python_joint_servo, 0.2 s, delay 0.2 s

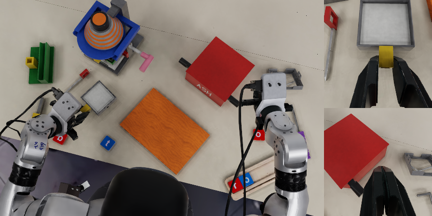R joints -44 -58 3 -5 67 69 -5, 369 -204 124, 74 23 -63, 30 -96 0, 0. L joints 2 41 17 -27 -14 54 -41, 239 219 33, 59 -39 -71, -55 -84 0, 16. Camera 85 -28 911, 23 5 -97, 21 -98 0
right.servo_j([-0.775, -1.020, 0.044, -0.085, 1.172, 1.198, -0.092])
right.gripper.move(0.000)
left.servo_j([0.043, 0.722, 0.290, -0.463, -0.245, 0.940, -0.715])
left.gripper.move(0.016)

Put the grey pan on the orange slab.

right.servo_j([-0.698, -1.187, 0.127, -0.117, 1.052, 1.064, 0.242])
right.gripper.move(0.052)
left.servo_j([-0.051, 0.576, 0.149, -0.757, -0.237, 1.289, -0.500])
left.gripper.move(0.000)
